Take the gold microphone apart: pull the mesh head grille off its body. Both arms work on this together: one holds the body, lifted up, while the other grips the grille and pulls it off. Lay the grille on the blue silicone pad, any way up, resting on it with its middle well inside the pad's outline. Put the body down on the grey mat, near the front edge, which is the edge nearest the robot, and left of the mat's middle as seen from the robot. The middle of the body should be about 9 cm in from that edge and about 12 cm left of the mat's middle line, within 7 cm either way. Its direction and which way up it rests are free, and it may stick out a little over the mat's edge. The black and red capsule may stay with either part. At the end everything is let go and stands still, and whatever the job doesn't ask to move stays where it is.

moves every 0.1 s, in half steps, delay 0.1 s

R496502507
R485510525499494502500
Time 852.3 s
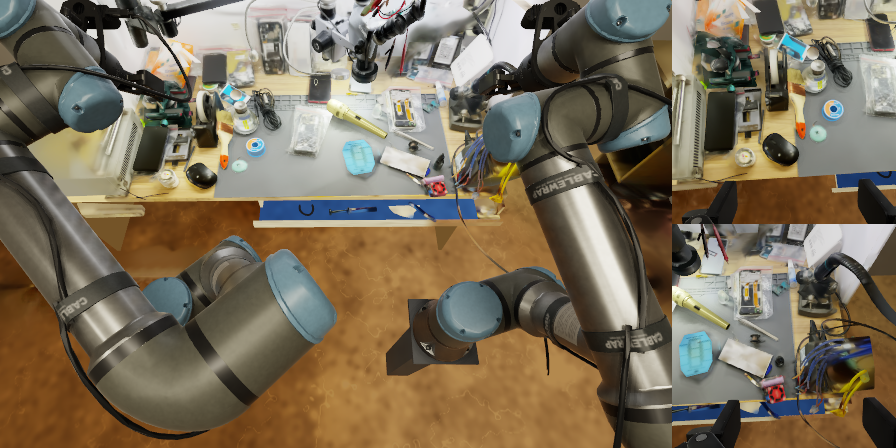C563 R588634393502587549600498498088 L404638395503588547600498496087

R467520553499488502500
R449536582499480504500
R435550605499474504500
R424568620500468506500
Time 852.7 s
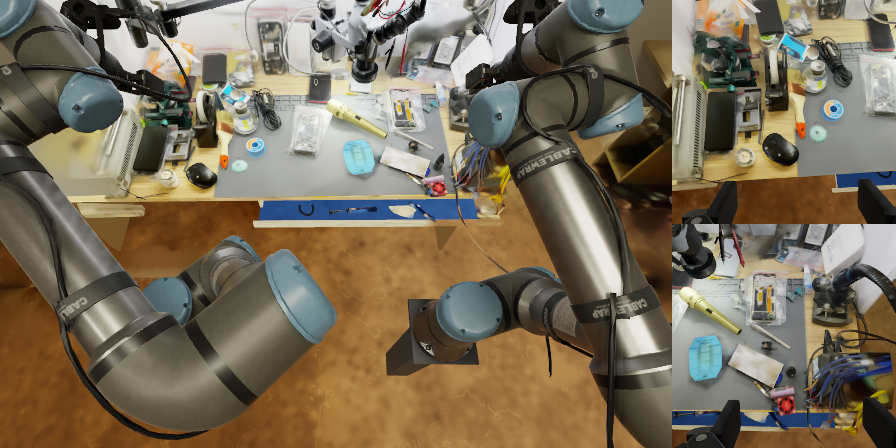C563 R581638403497587549600500507088 L404638395503588547600498496087

R417584633502464507500
R413602638504462507500
R411616640505460505500
R411632631507458506500
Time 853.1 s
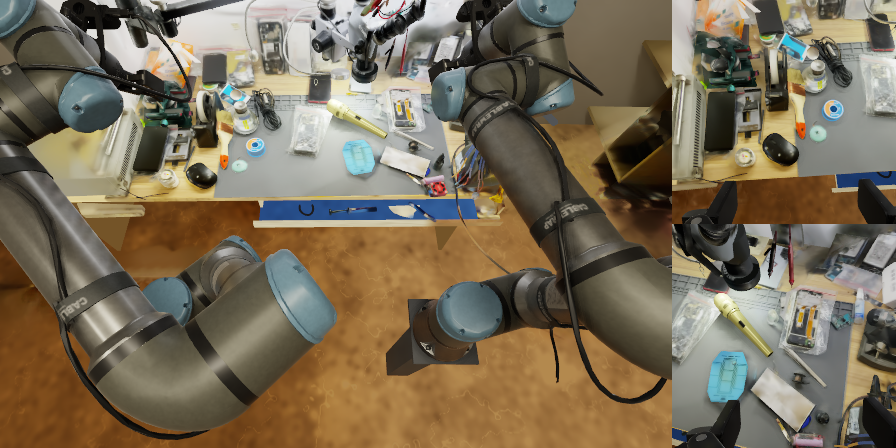C563 R566654427482586548596504529088 L404638395503588547600498496087

R413644622508456508500
R420654607510456509500
R426658592512456509500
R433660573514458508500
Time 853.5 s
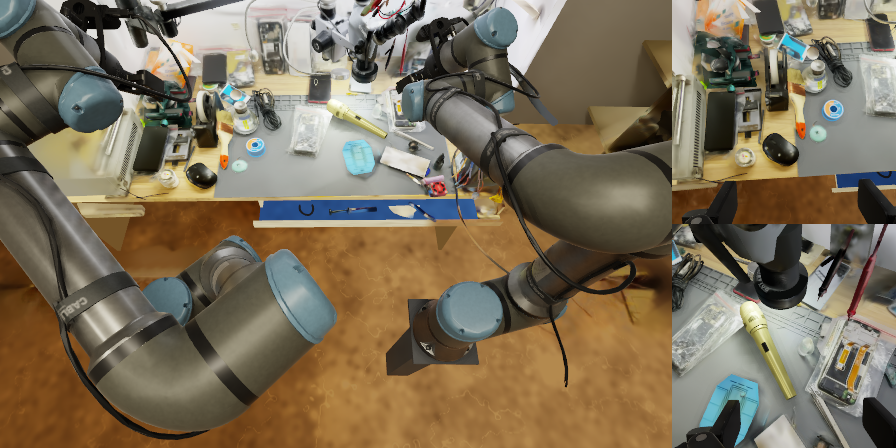C563 R550680449465582545584506555088 L404638395503588547600498496087

R442656553514460508500
R451646535515464506500
R459632520513468506500
R468616510513472506500
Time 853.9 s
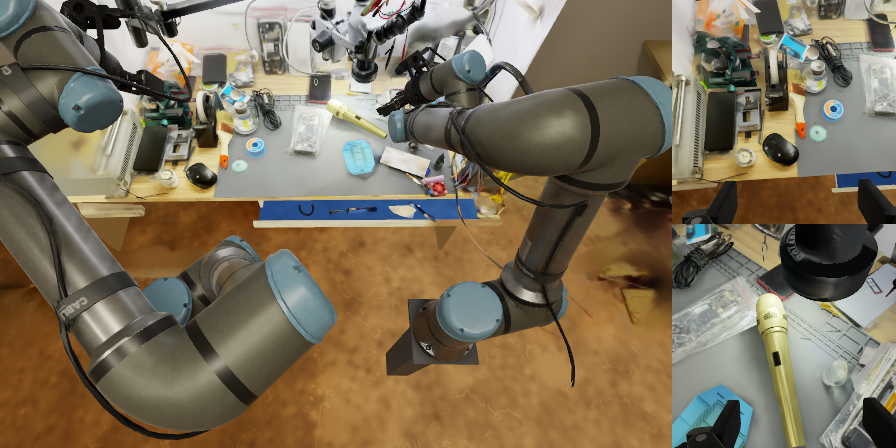C563 R540707458450576542567503574088 L404638395503588547600498496087

R476596504511478507500
R484572498509484505500
R490544497505490503500
R497520497
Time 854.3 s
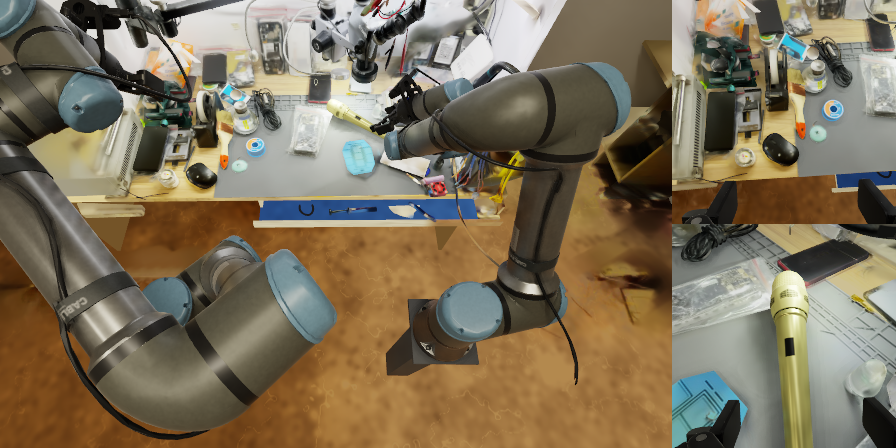C563 R535723459442571540557500582088 L404638395503588547600498496087

R500506500
hold
hold
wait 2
R490506508500500500467
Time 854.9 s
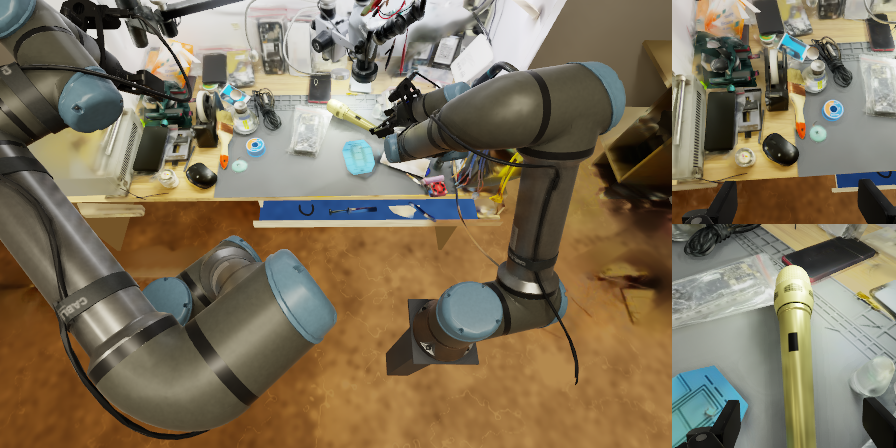C563 R535725459441571539555500583088 L404638395503588547600498496087

R482510514500500500467
R474516518499500498469
R477516517499500498486
R475516516
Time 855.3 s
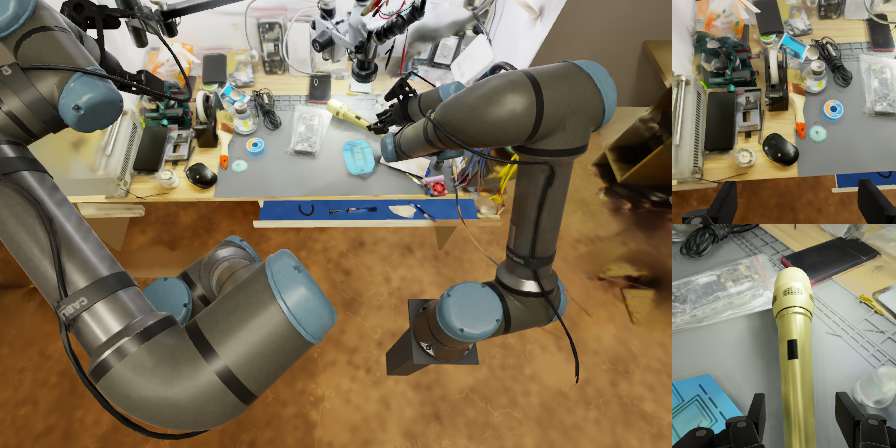C563 R532727461441571539555500583055 L404638395503588547600498496087

R477516517
R477514515
R479514515
R480514513
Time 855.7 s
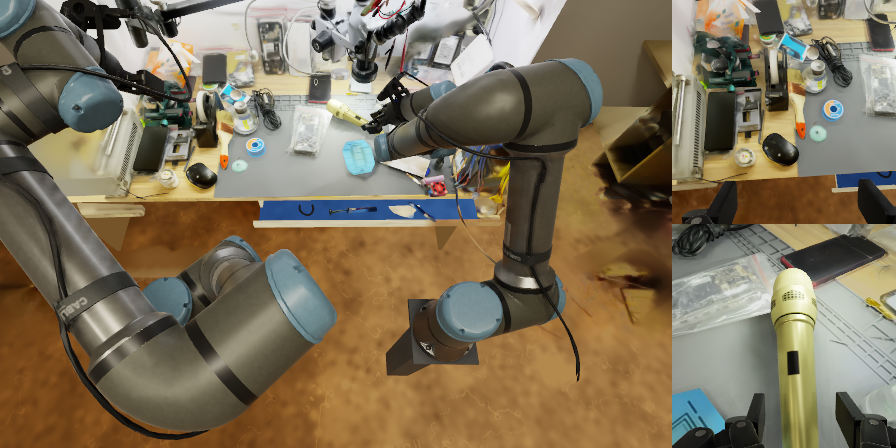C563 R528730464442571539555500583055 L404638395503588547600498496087

R480516513
R482518512
R487514509
R492510506
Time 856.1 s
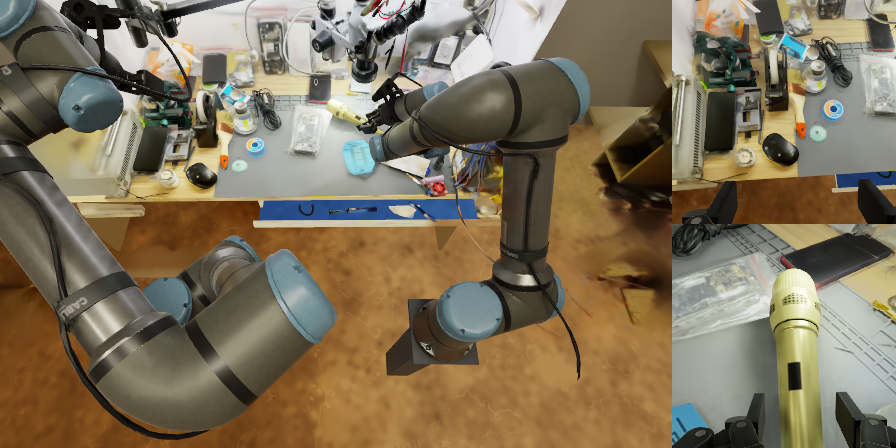C563 R525732466442571539555500583055 L404638395503588547600498496087

R496504501500500500460
R496504501500500500460
R498500499500500500460
R498500499500500500464
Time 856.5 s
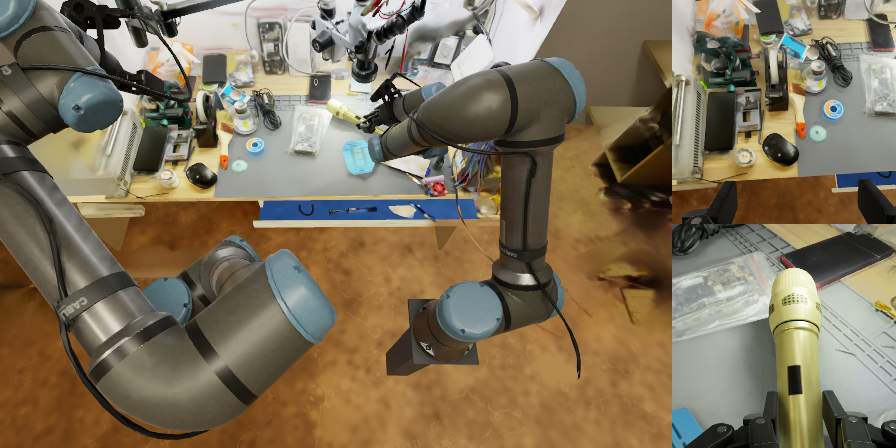C563 R524733467441571539555500583034 L404638395503588547600498496087

R500498500500500500468
R500498500500500500468
R501492496500500500468
R500486494
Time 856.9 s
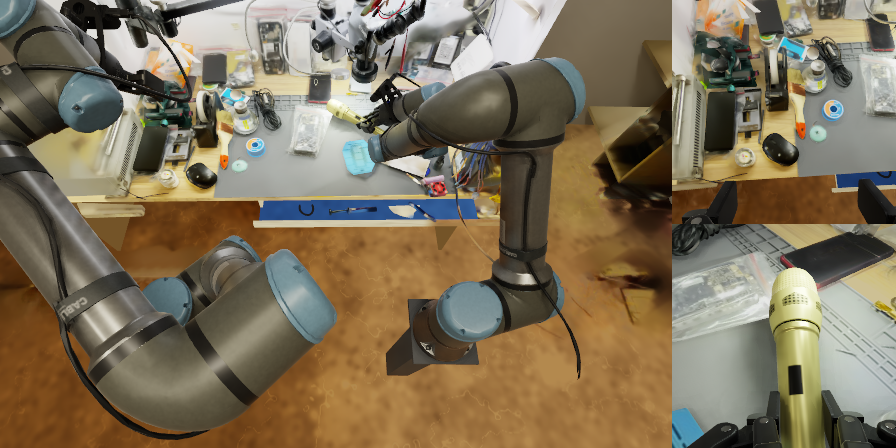C563 R524733467441571539555500583032 L404638395503588547600498496087

R502478486
R503476480
R505474474
R502474476
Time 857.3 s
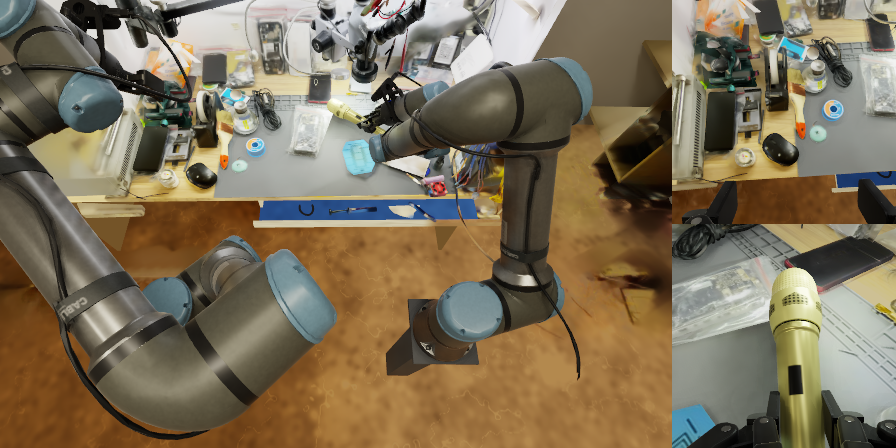C563 R525730464441571539555500583032 L404638395503588547600498496087

R502474476
R502476476
R505476474
R503480482
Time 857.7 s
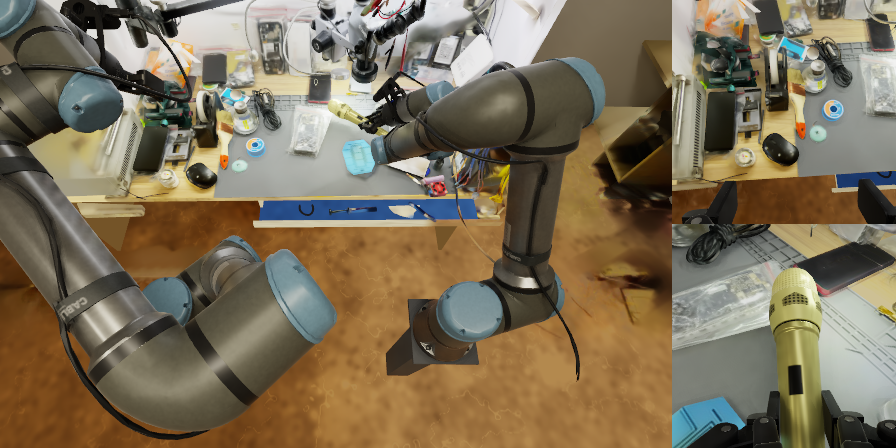C563 R525726460441571539555500583032 L404638395503588547600498496087

R503480482
R501480482
R502484484
R500492494
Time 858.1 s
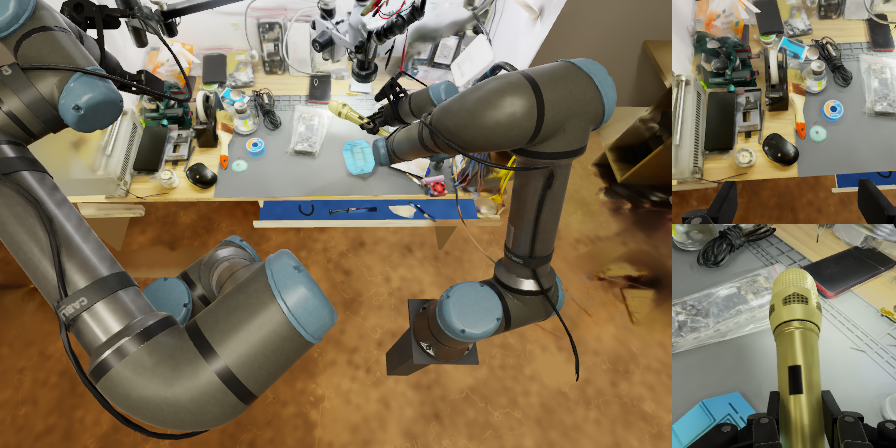C563 R526723457441571539555500583032 L404638395503588547600498496087

hold
hold
R468496489500490500490
R385490459499464498490
R280480410499430496490
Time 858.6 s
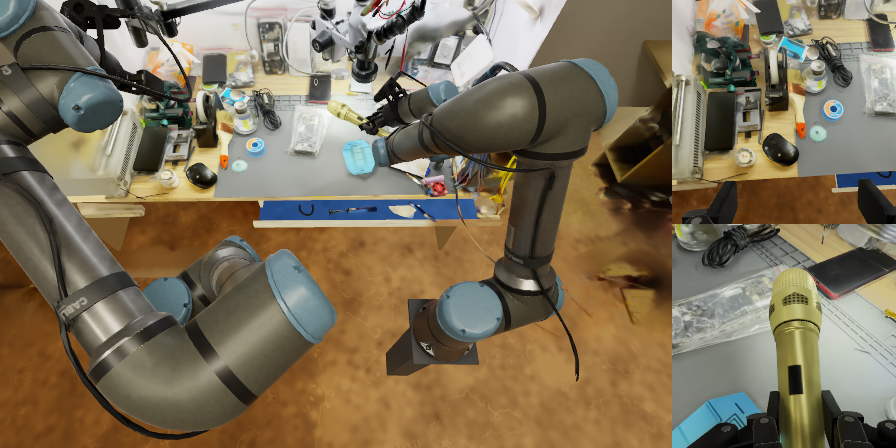C563 R522723455440572536552500585032 L404638395503588547600498496087

R213468359500406494490
R305476394501436498490
R321472379500438500490
R342472373499442502490
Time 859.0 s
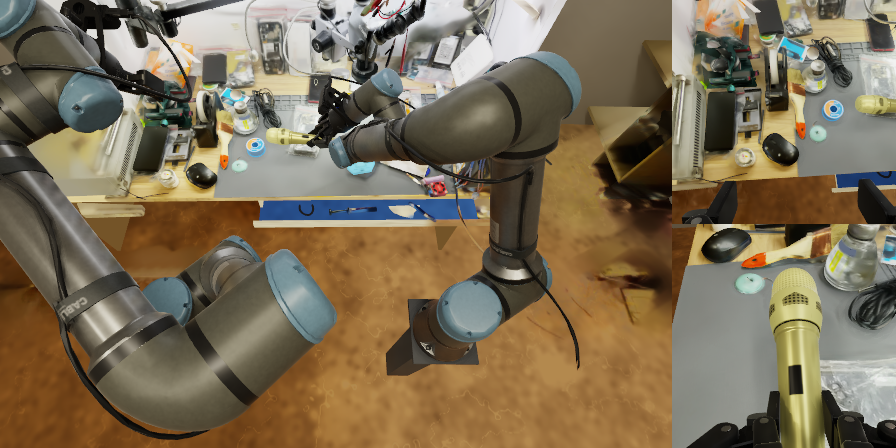C563 R482719435432573506509500600032 L404638395503588547600498496087

R336470363499438502490
R430482436500472500490
R483492485502492501490
R499494502
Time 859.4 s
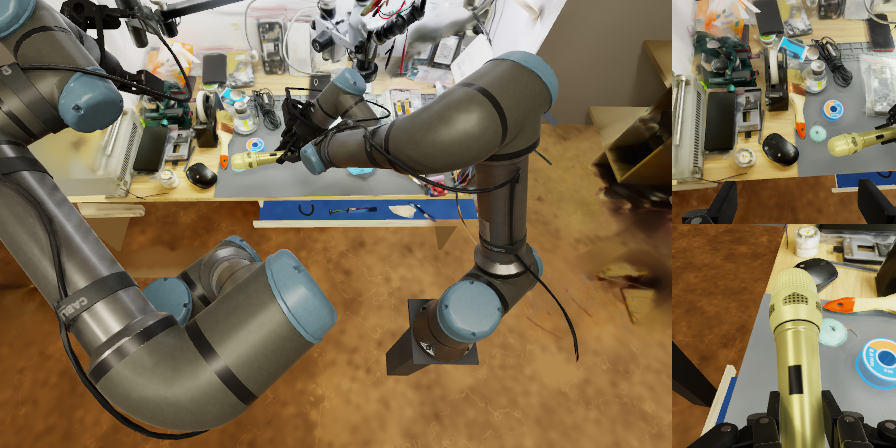C563 R460716417433573486480501598032 L404638395503588547600498496087

R498496499
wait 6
L499504502500502500500
L502512507498508499500
L504528516496516499500
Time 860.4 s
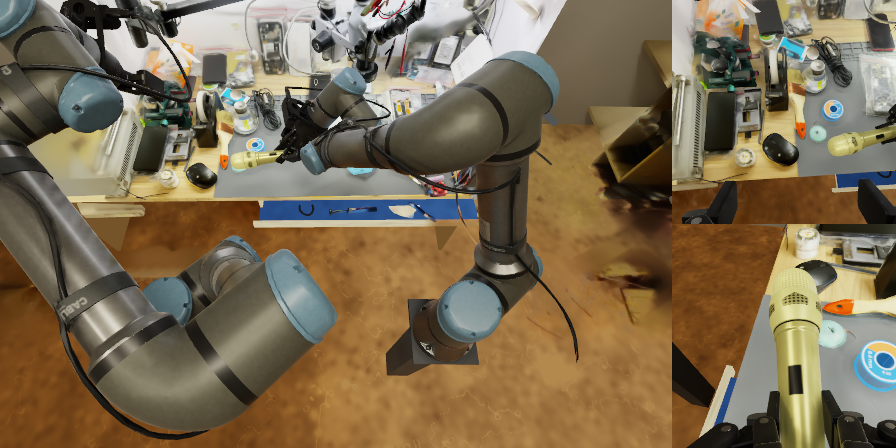C563 R460715417433573487480500598032 L404638395503588546600499496087

L506544524497526497500
L508558531497534497500
L513570535497542495500
L517580538497548495500
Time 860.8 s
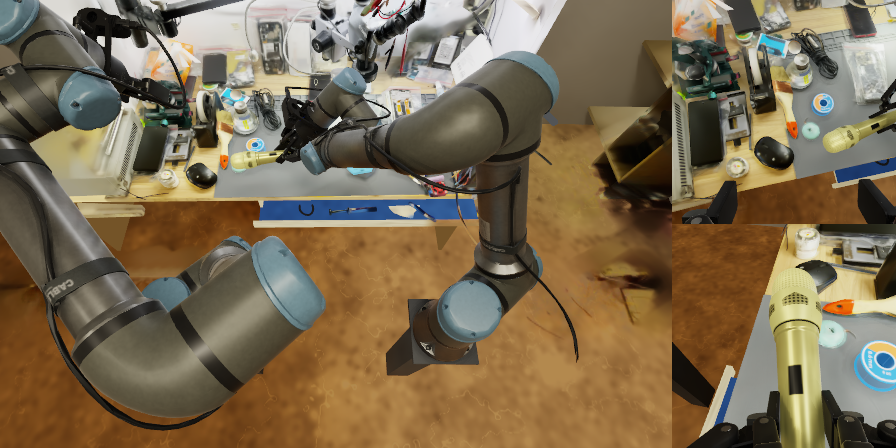C563 R460715417433573487480500598032 L405646399512589543598497479087

L523588537498552493500
L528594536500556492500
L532598534503558490500
L535602530506558487500
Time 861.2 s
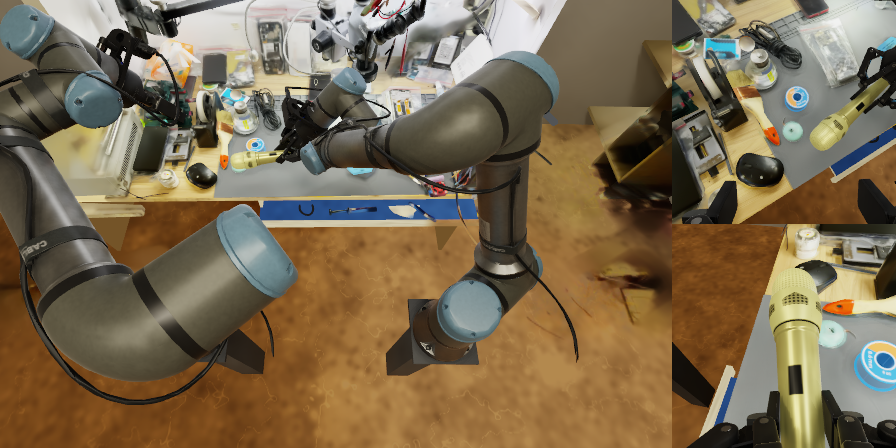C563 R460715417433573487480500598032 L409662406529589535585493448087

L541602525507558488500
L544600520510556486500
L548594515514554485500
L547590511515550483500
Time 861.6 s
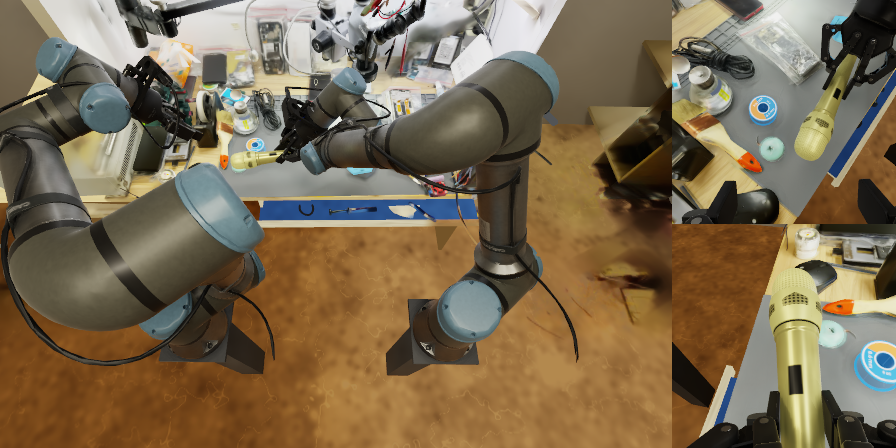C563 R460715417433573487480500598032 L416680411548584526560490421087

L546584506517546484500
L545576502514540485500
L542566499514534487500
L538556498513530489500
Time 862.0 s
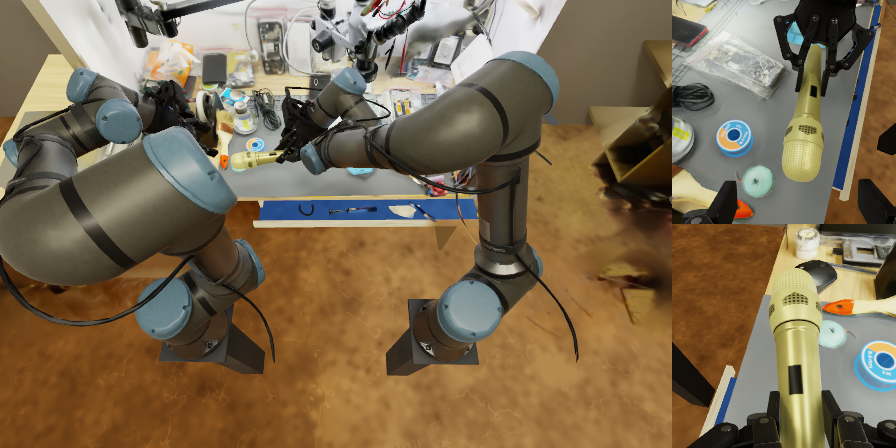C563 R460715417433573487480500598032 L424695412562576518535494406087

L530546496513524489500
L524534496510518492500
L513520497505510495500
L506508500
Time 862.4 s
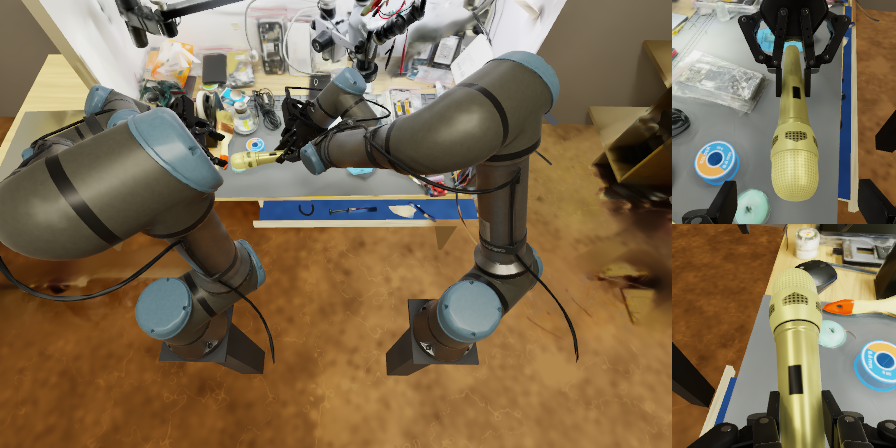C563 R460715417433573487480500598032 L430703411569571514521500402087

hold
hold
hold
hold
L510510501501500498484
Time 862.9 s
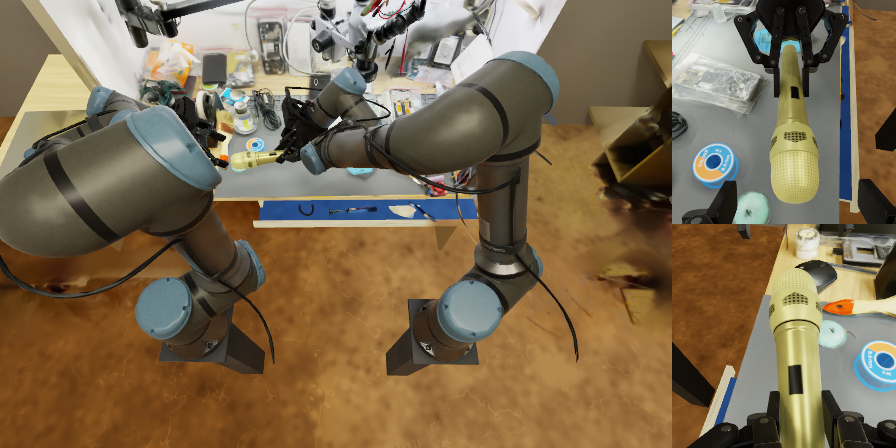C563 R460715417433573487480500598032 L430703411569571514520500402087

L518518503499500498484
L524524504500500500485
L522522504
L522522504
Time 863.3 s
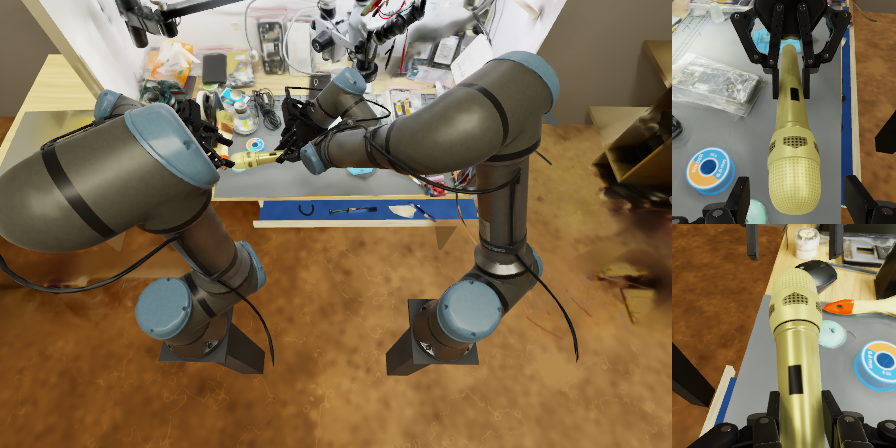C563 R460715417433573487480500598032 L433706411570571514520500402071

L522522504
L524524504
L524524504
L521522506
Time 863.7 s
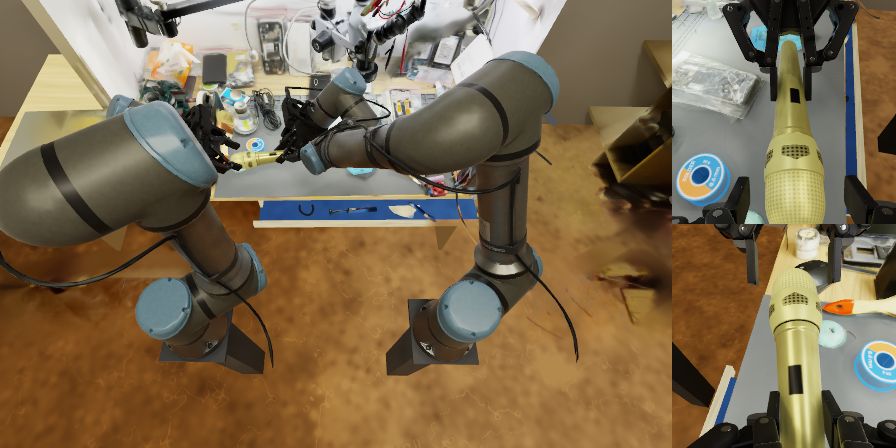C563 R460715417433573487480500598032 L437711412569571514520500402071

L519520505
L514514504
L508508502
L504504501501500498460
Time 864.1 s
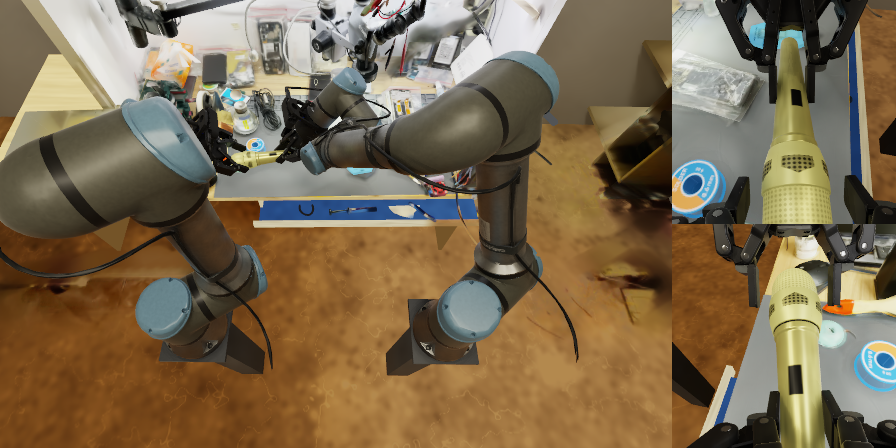C563 R460715417433573487480500598032 L440714413569571514520500402071

L504504501501500498460
R502500501 L500502500500500500460
L496500499500500500460
R503500503 L496500499500500500460
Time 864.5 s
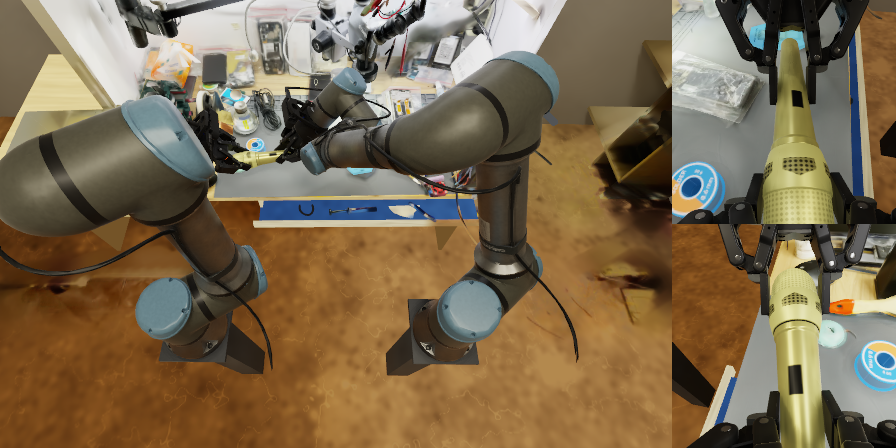C563 R460715417433573487480500598033 L441714413570570514520500402050

R503498503 L496500499500500500460
R505500503 L494500500499500502460
R505500503 L492500500
R509500505 L486500498
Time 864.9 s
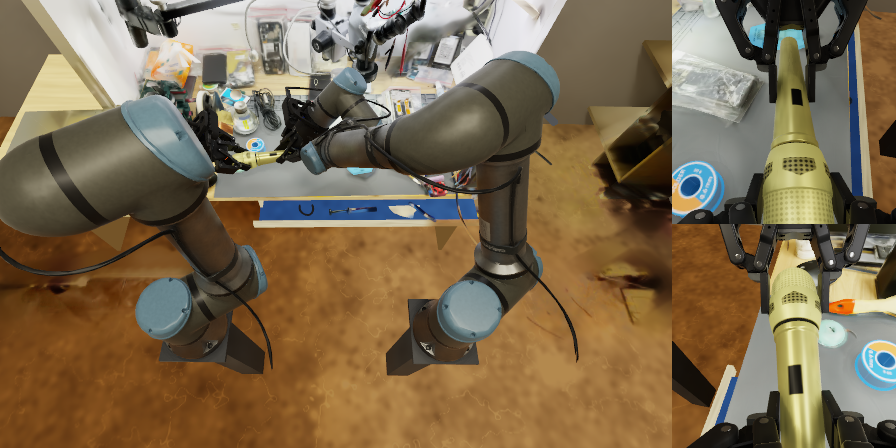C563 R461715417433573486480500598032 L440714413570570514520500402050

R514500504 L482500497
R519500505 L474498495
R522502504 L468496496
R524502504 L464496495
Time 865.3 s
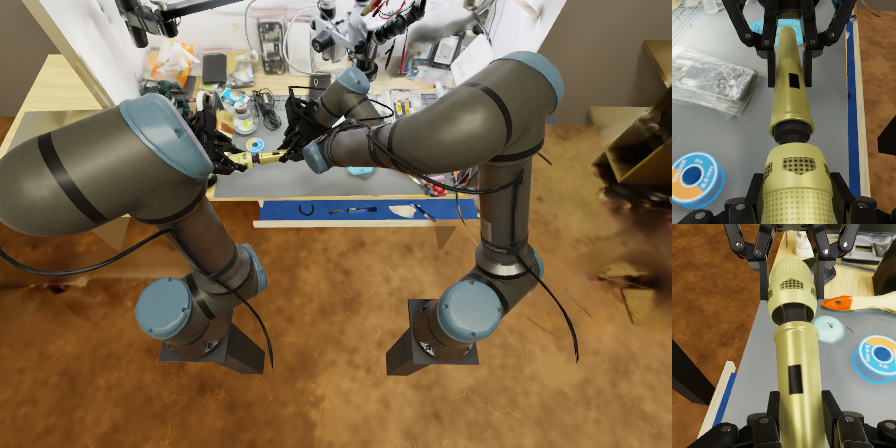C563 R463715417433573487480500598032 L437714412570570513519499402050

R524502504 L464498495
R526502505 L466498495
R522502504 L472496497
R512514501 L480496499
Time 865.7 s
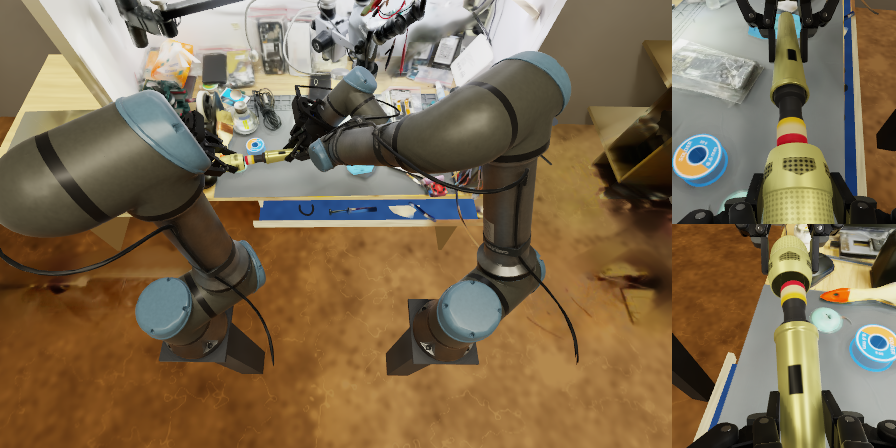C563 R467715418433573487480500598032 L432714411570570513520499402050

R504524499 L485498500
R502534501 L489498501
R502538499498500499490 L494498500
R502538501
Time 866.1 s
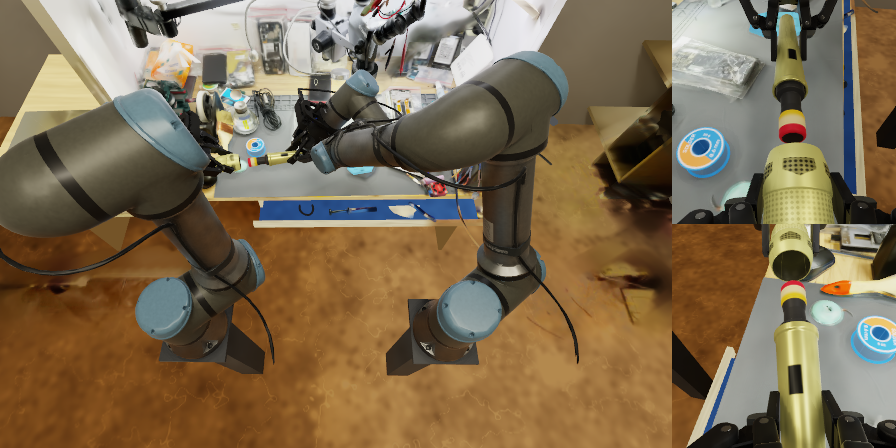C563 R468719419433573487480499598032 L429714410570570513519499402050

R502538499
R502538501498500501490
R502538499
R502538499
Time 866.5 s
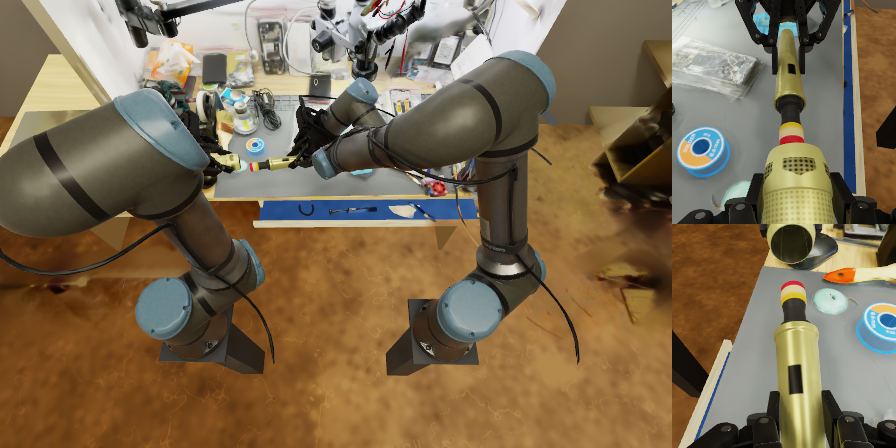C563 R468725419432572486480500598032 L429714410570570513520499402050

R502536499
R502534501
R502530501
R502522499
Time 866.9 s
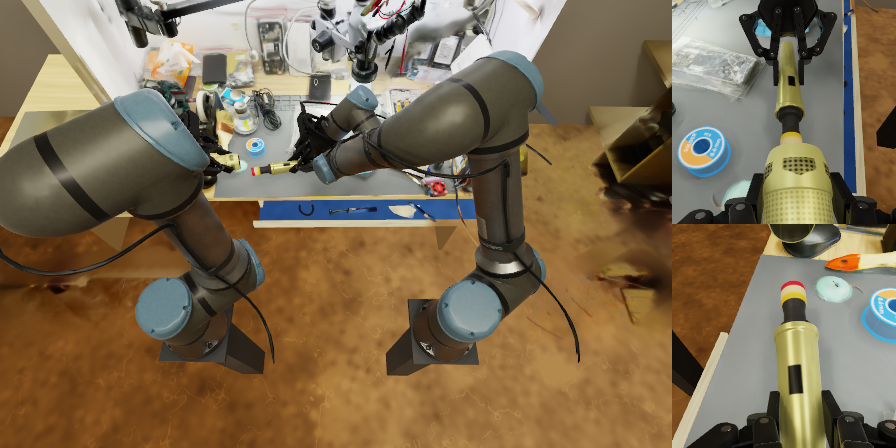C563 R468730419432572486480500598032 L429714410570571514520500402050

R501516498
R501510498
R500510500
R500508500500500500530
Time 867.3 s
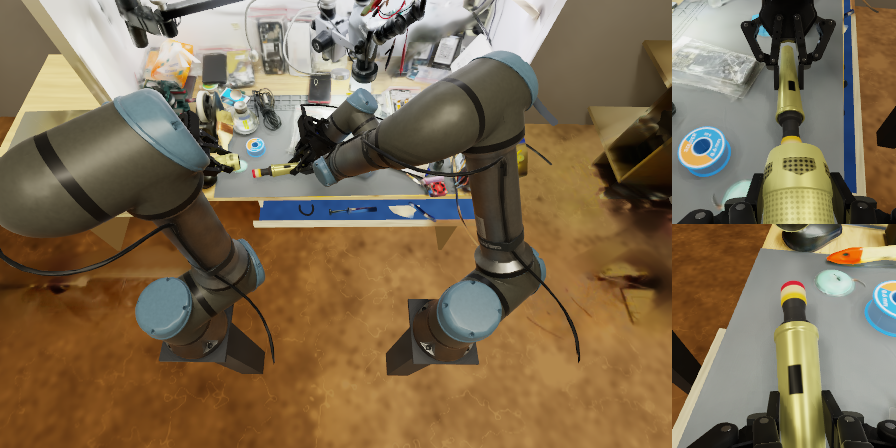C563 R468732418432572486480500598032 L429714410570571514520500402050

R500510500500500500530
R500504500500500500530
R502504499498500499521
R502498499498500499508 L500496500
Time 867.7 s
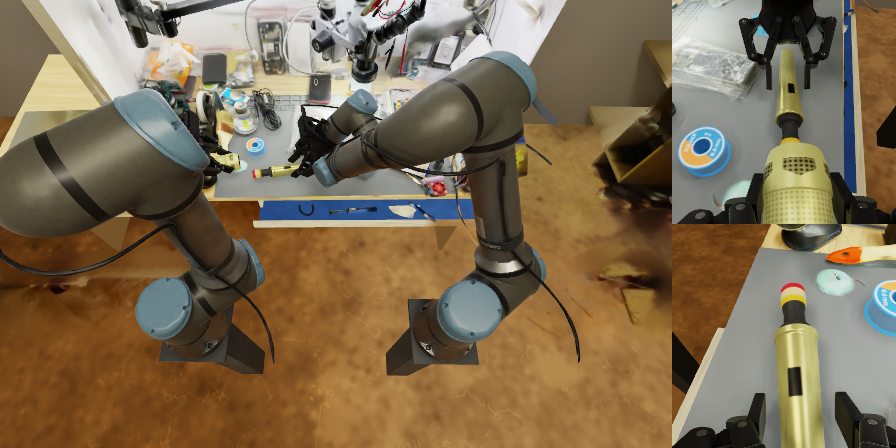C563 R468733419432572486480500598058 L429714410570571514520500402050

R502492499 L500492500
R506480502500500500525 L506486502
R510474503500500500525 L512482503
R514470504500500500524 L517480505
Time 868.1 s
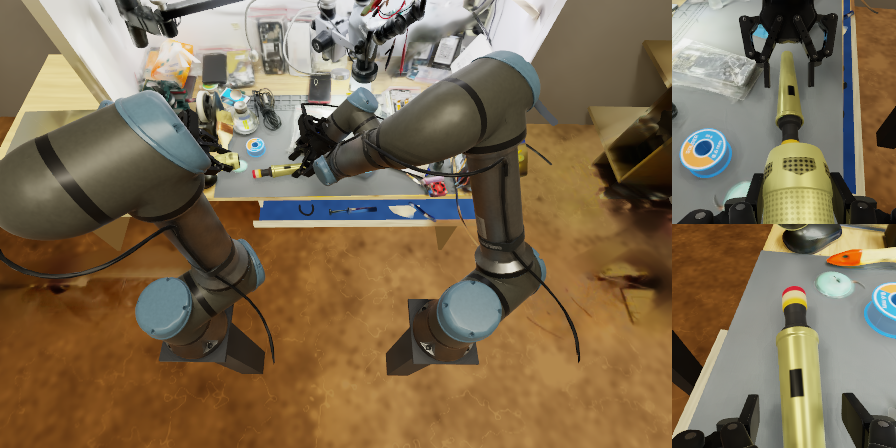C563 R469731418432572486480501598070 L429712411569571514520500402050

R514472502500500500510 L517480505
R514472502 L518480503
R514472502 L518478503
R514472504 L518478503
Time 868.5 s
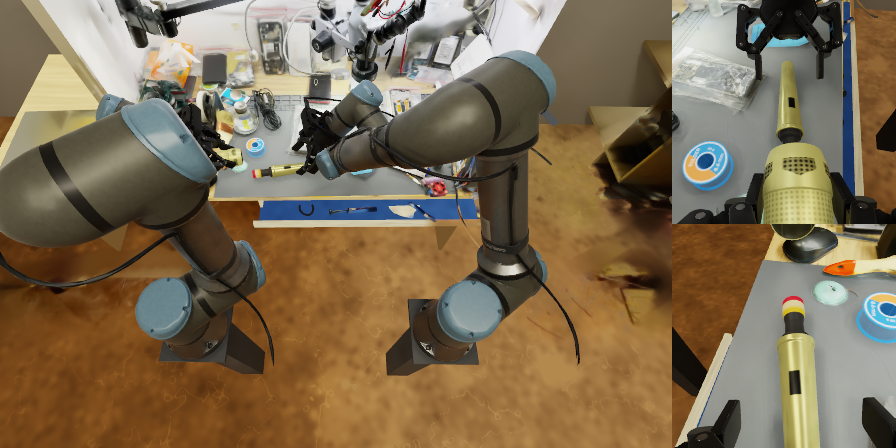C563 R471725419432572486480500598087 L432708411569571514520500402050

R514470504 L517478505
R510478503 L514486504
R506488502 L508492502
hold
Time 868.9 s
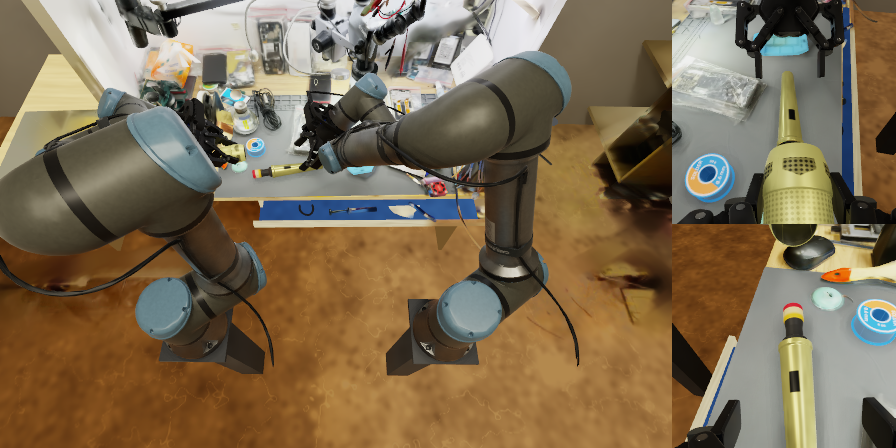C563 R473721419432572486480501598087 L435705412569571514520500402050

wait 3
R523490508501504498500
R588464528501516496500
R677432543502530494500
R756408540502542492500
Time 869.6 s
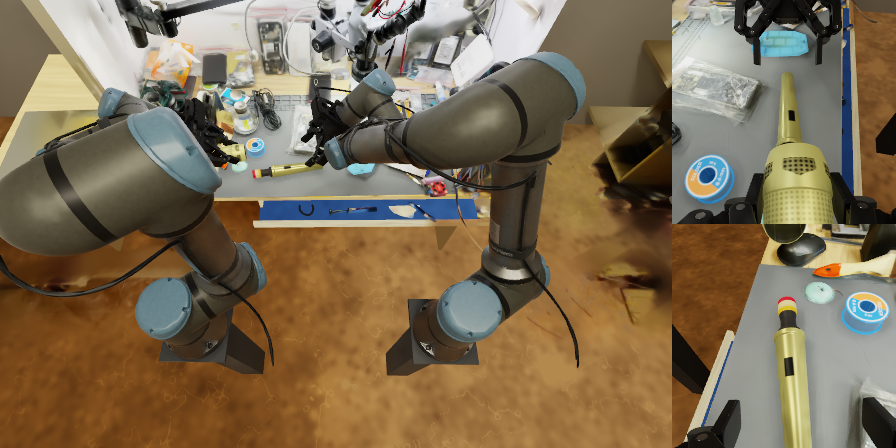C563 R483716422432573490486501599087 L435705412570571514520500402050

R797400511501546490500
R698436497500530492500
R688446472500530494500
R685454452498532493500
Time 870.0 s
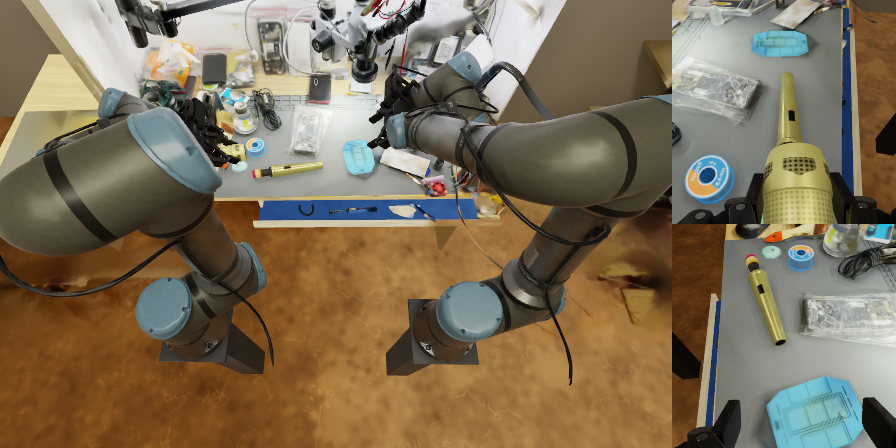C563 R526701425435576506510500600087 L435705412570571514520500402050

R719444432498540491500
R634468447498526493500
R559488472499512498500
R514500493
